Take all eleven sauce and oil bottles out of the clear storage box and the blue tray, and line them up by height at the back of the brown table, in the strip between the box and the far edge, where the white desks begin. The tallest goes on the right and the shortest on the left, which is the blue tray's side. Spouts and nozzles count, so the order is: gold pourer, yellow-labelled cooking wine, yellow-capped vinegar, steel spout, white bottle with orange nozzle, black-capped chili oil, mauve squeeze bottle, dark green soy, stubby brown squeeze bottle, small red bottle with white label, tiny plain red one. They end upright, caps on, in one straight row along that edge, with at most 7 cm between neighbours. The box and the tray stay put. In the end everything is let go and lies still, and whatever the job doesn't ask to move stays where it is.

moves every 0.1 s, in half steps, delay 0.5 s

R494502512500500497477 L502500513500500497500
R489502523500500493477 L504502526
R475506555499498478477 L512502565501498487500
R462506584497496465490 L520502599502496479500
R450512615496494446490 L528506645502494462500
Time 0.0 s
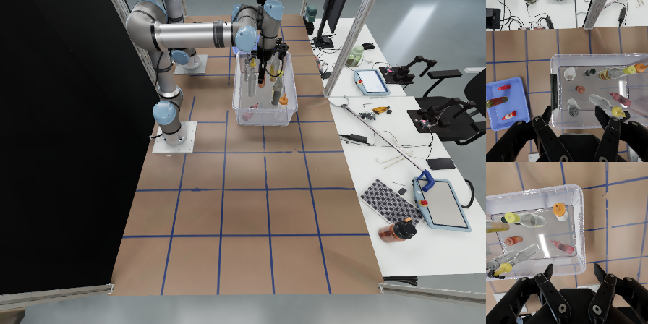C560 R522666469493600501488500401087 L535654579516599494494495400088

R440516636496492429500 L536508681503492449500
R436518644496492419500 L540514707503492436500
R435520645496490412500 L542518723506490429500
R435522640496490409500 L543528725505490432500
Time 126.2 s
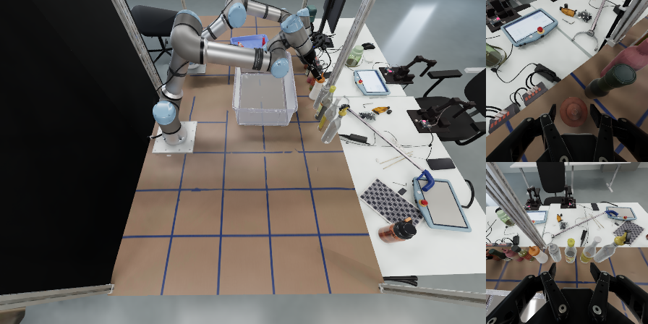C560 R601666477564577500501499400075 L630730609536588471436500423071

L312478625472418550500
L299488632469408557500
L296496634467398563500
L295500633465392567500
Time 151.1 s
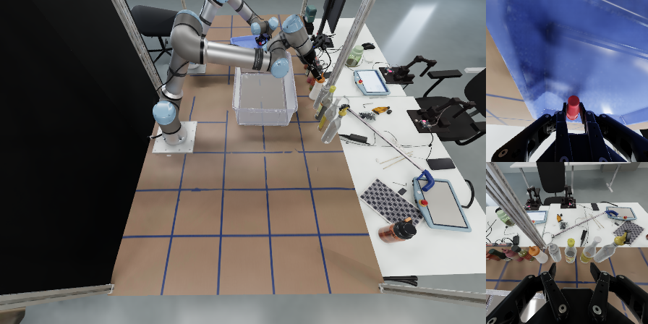C560 R601666477564577500501499400075 L535740693474577558409500459029

L708468385416476435490
L713482382408474430490
L717488381404472428490
L719490380403472427490
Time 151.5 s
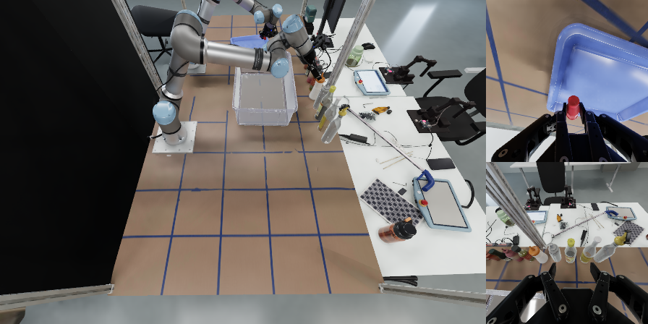C560 R601666477564577500501499400075 L548727686482588543411504455029

L720490381403472427490
L720492384405474430490
L718496385411476434490
L708514392421478441490
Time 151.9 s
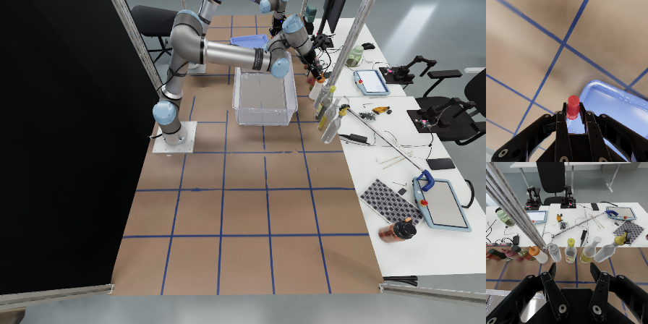C560 R601666477564577500501499400075 L570724674502599514417509445029

L699532399428482448490
L662552421446486460490
L629568437460490472490
L587566457476494483490
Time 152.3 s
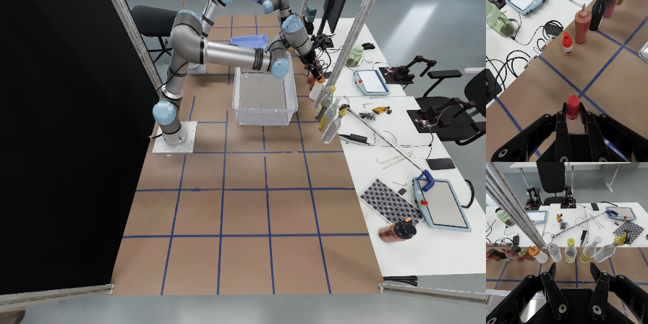C560 R601666477564577500501499400075 L596723660532592477427508432029

L556562472486498490490
L532544482492500496490
L519530489
L510518493
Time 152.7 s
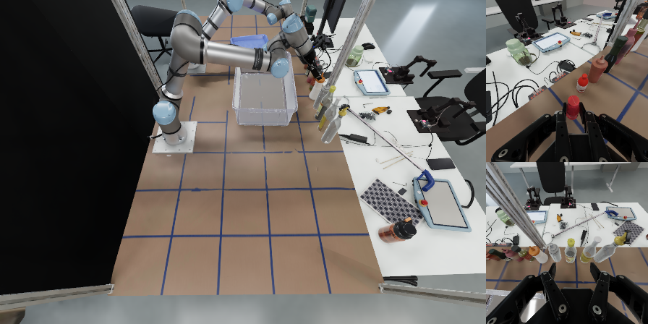C560 R601666477564577500501499400075 L620726649554572456435502424029

L505512494
L502508496
L501508494
L501506494
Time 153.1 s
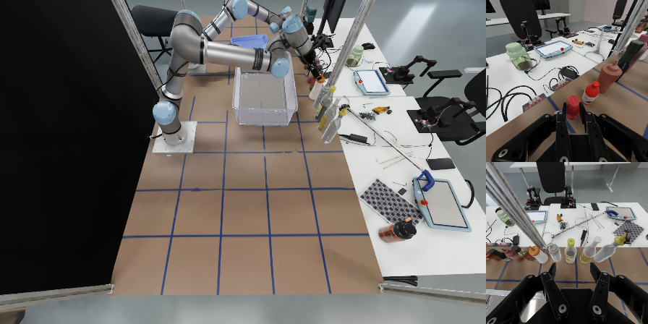C560 R601666477564577500501499400075 L629732645558565452436500423029

L500504497
hold
hold
hold
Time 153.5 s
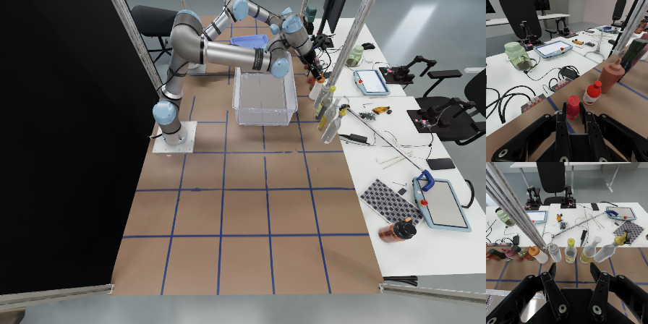C560 R601666477564577500501499400075 L630734645558565451436500423029

hold
L500506500
L500514500
L500522500
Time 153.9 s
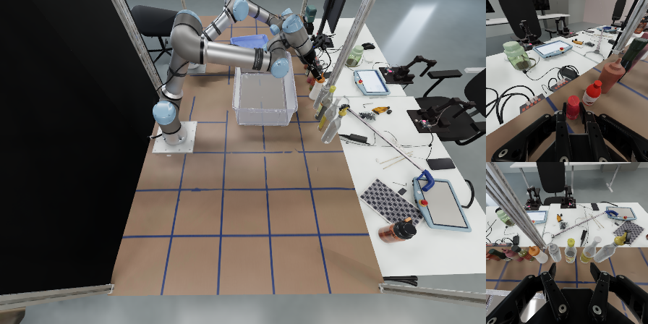C560 R601666477564577500501499400075 L630734644558565451436499423029

L500528500
L500526500
L498522501
L498516501
L498510501
L498510501
L498510501
L498510501
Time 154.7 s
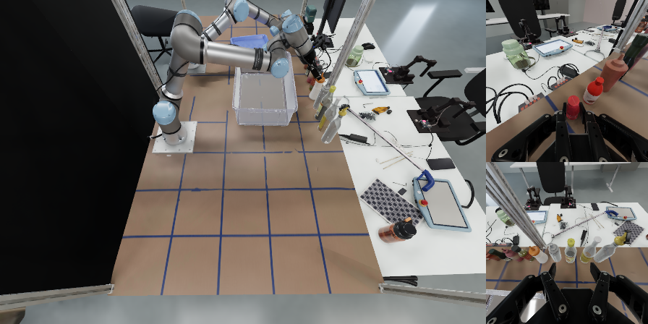C560 R601666477564577500501499400075 L630737644558565451436499423029

L500500500
hold
hold
hold
